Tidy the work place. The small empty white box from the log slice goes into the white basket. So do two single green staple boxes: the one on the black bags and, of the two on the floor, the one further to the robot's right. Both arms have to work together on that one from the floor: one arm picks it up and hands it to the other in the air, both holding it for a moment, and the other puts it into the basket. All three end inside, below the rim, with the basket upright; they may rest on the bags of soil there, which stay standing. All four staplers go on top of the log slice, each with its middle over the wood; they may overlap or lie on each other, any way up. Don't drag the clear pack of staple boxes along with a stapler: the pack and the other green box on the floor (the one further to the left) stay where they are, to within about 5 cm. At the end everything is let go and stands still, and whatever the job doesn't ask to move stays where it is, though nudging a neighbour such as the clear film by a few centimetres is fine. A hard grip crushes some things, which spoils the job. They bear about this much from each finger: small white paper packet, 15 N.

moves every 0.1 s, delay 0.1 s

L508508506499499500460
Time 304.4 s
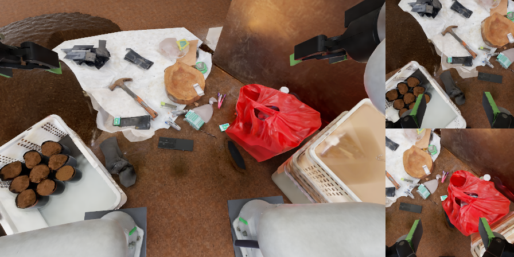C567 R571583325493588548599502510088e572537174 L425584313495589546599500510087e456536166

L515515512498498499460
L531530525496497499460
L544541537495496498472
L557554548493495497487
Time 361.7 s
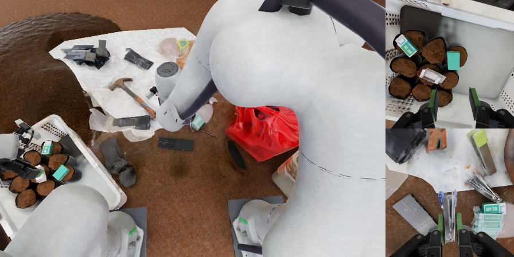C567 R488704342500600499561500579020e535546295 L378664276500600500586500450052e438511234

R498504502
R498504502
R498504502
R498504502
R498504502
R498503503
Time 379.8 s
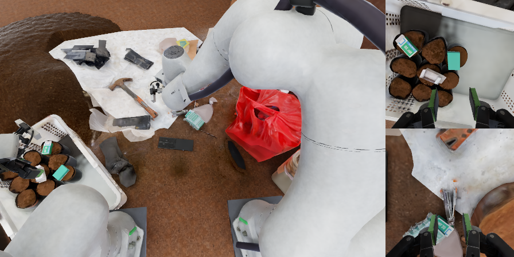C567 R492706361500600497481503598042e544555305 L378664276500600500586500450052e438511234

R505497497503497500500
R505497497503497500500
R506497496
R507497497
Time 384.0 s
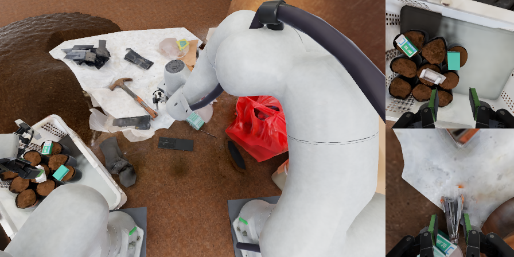C567 R493720359501600499479501598042e541564308 L378664276500600500586500450052e438511234

R500498499
R500498499
R499498501
R498498502501500502500
R498500502
R498502502
R498503501
R498504501
R498504501
R498504501
R499503502
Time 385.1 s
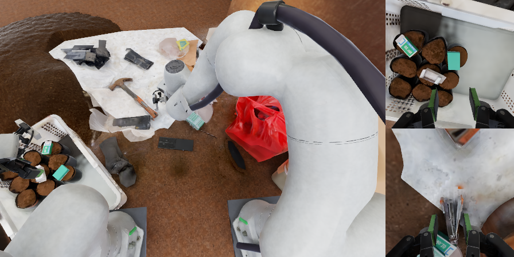C567 R493720360501600499479501598042e541565308 L378664276500600500586500450052e438511234

R499503502
R499503502500500501460
R499502501500500500460
R499501501500500500460
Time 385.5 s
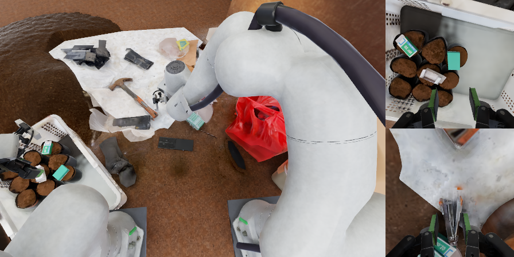C567 R493720360500600500479500598033e541565308 L378664276500600500586500450052e438511234

R500500500500500500475
R500501499500500500481
R500501499500500500481
R500496499500500500481
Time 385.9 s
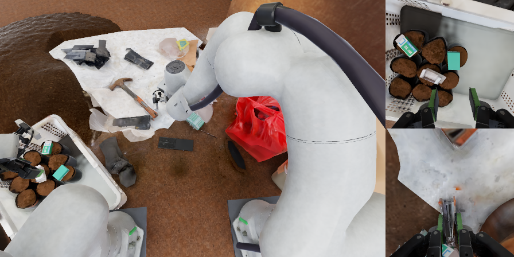C567 R493720360500600500479500598020e541565308 L378664276500600500586500450052e438511234

R500491499
R500477499
R500463499
R500450498
R503441494
R506451489
R509465486497500499490
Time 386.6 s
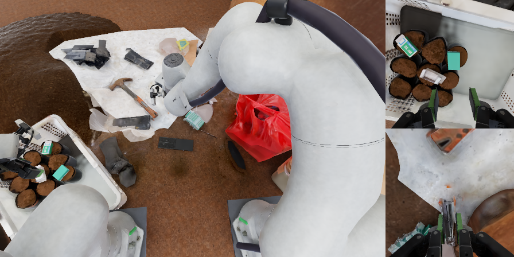C567 R491711364499600503479497598020e542560306 L378664276500600500586500450052e438511234

R509479484496500499490
R508488484496500499490
R506492485496501500490
R505491487496501500490
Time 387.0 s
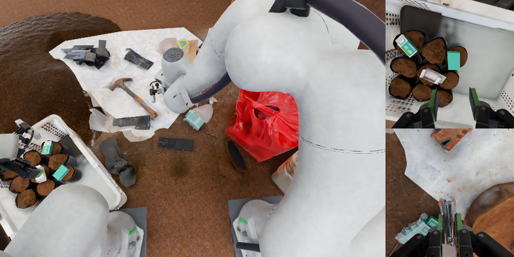C567 R492707363500600503478497598020e543555304 L378664276500600500586500450052e438511234

R505490490497501500490
R504490494
R502492497
R501496498
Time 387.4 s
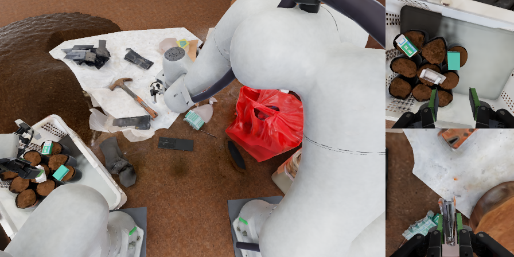C567 R493705360500600500479500598020e544554304 L378664276500600500586500450052e438511234

hold
R499502500
R499503501
R498503502
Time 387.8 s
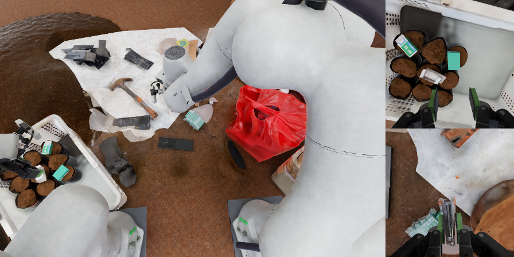C567 R493704360500600500479501598020e545552303 L378664276500600500586500450052e438511234

R498503502
R498503502
R498503502
R498503502
R498503502
R498503503
R498503503
R498502503
R498501503
R498501503
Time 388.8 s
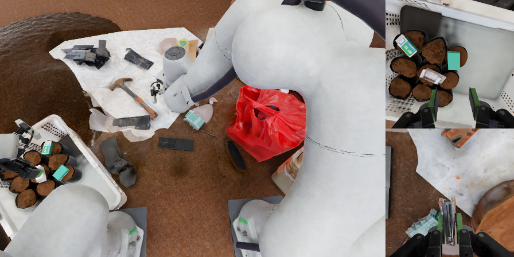C567 R493704359500600499479501598020e545552303 L378664276500600500586500450052e438511234

R499500502
R499500502
hold
hold
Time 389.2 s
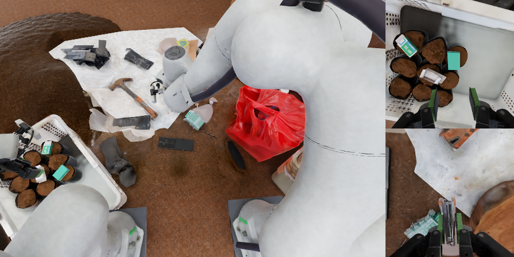C567 R493704360500600500479500598020e545553304 L378664276500600500586500450052e438511234

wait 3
R501490507502504501490
R501480515503509501490
R501469527506518502490
R502459537509526502490
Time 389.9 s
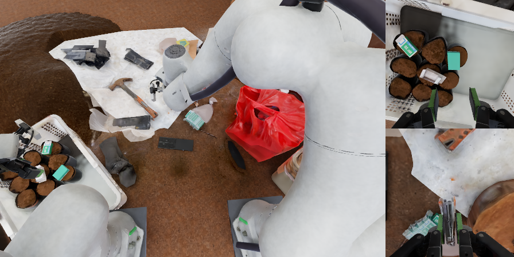C567 R492703363498600501483499599020e544552303 L378664276500600500586500450052e438511234

R503465540510528501490
R503476539510528501490
R502498537507521501490
R501517537504513500490
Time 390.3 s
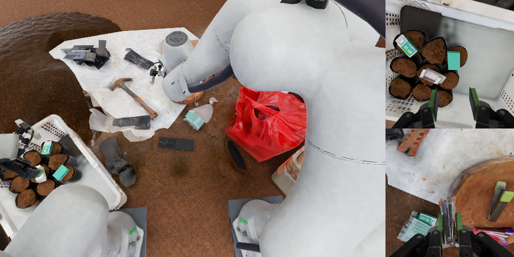C567 R492694375498599510509490599020e543550302 L378664276500600500586500450052e438511234

R501528534502508500490
R500535531501505500490
R500533523500504500490
R499527516
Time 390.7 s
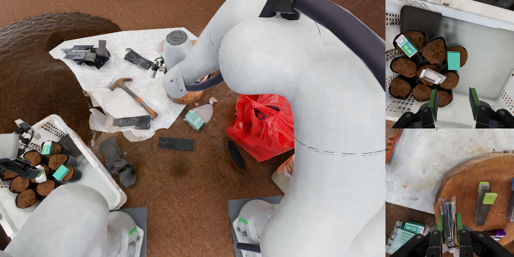C567 R492701384498599513516487598020e541558305 L378664276500600500586500450052e438511234

R500516510500502500521
R501506506500502500521
R501500504501501499521
R502497503500501499512
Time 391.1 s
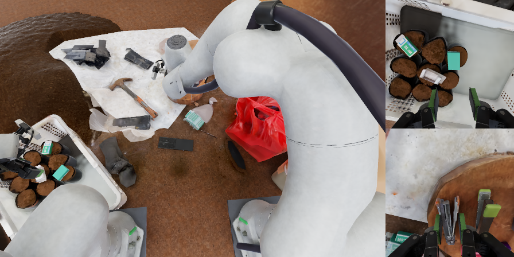C567 R492706386498599513517488598035e540563307 L378664276500600500586500450052e438511234

R502498501
R503498500
R504499499
R504499499
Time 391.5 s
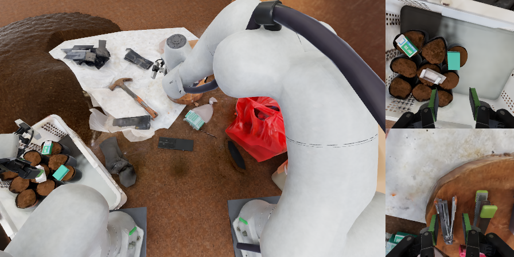C567 R491706387498599514517487598041e540563307 L378664276500600500586500450052e438511234

R503499499
R502499499
hold
hold
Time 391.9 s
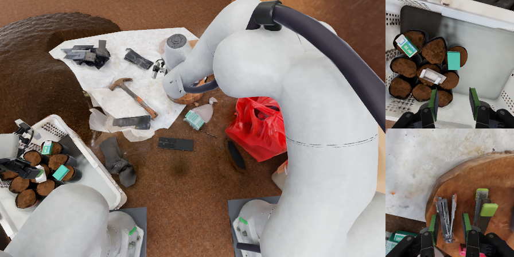C567 R492706387498599513517488598041e540563307 L378664276500600500586500450052e438511234

R500498500
R500485498
R501472496
R507446491
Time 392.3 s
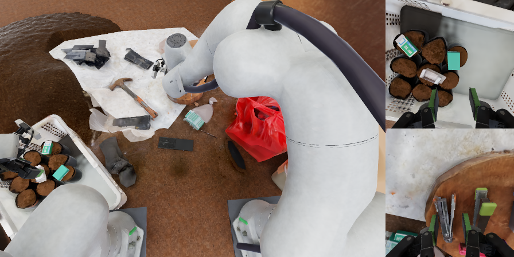C567 R492705387499599513518487598041e540562306 L378664276500600500586500450052e438511234

R514426483
R525409474
R535400467
R538409466
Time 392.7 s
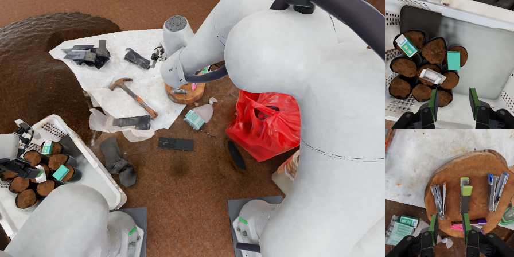C567 R495685388500599515519485597041e543549301 L378664276500600500586500450052e438511234

R537423467498498501500
R526454472499498502500
R514480478499497502500
R505498484499497502500
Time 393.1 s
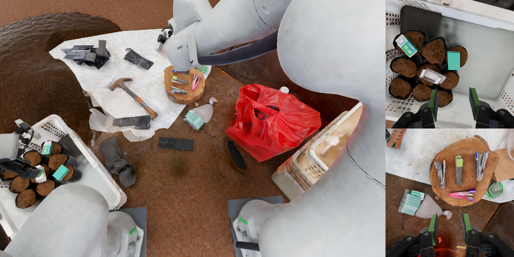C567 R504662383501599515520485597041e551532289 L378664276500600500586500450052e438511234

R499506490498497502500
R497506494499497502500
R497504497499497503500
R498503499500498503500
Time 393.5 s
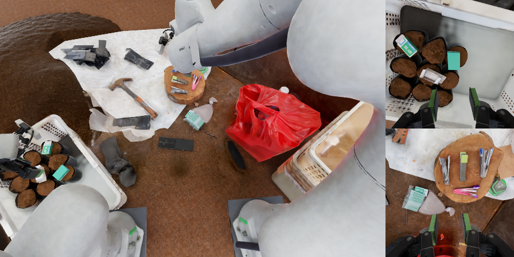C567 R505661380501599513519487597041e552530287 L378664276500600500586500450052e438511234

R499502501
R499502502
R499502501
R498501500
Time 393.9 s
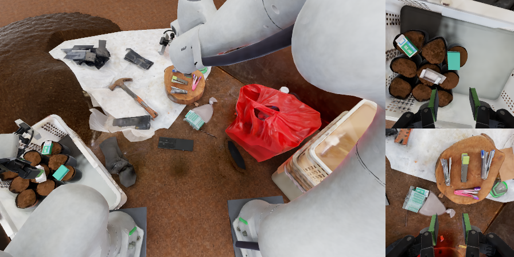C567 R505662379498599513518487597041e553530287 L378664276500600500586500450052e438511234

R498500500
hold
hold
hold
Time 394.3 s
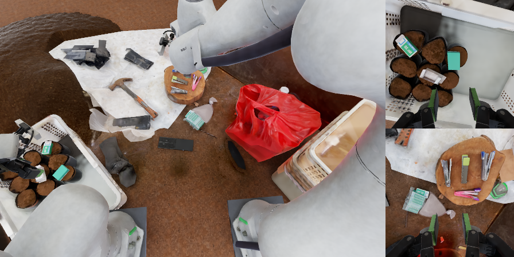C567 R505662379498599514518487597041e553530287 L378664276500600500586500450052e438511234

hold
hold
hold
hold
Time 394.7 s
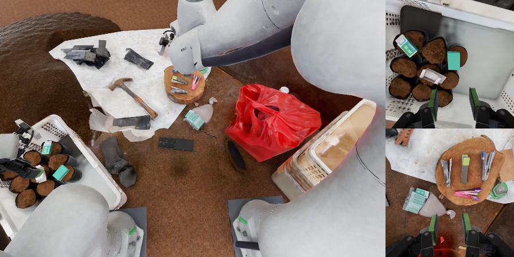C567 R505662379498599514518487597041e553530287 L378664276500600500586500450052e438511234

hold
hold
hold
hold
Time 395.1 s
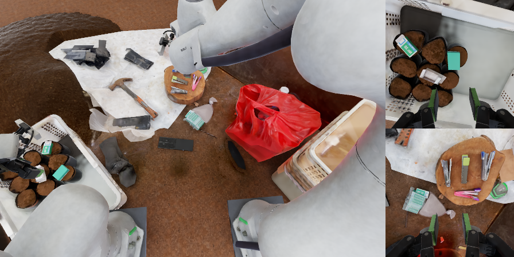C567 R505662379498599514518487597041e553530287 L378664276500600500586500450052e438511234

hold
hold
hold
hold
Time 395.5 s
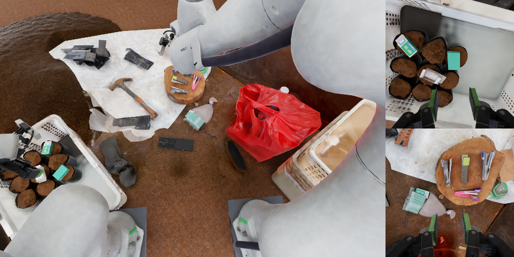C567 R505662379498599514518487597041e553530287 L378664276500600500586500450052e438511234

done
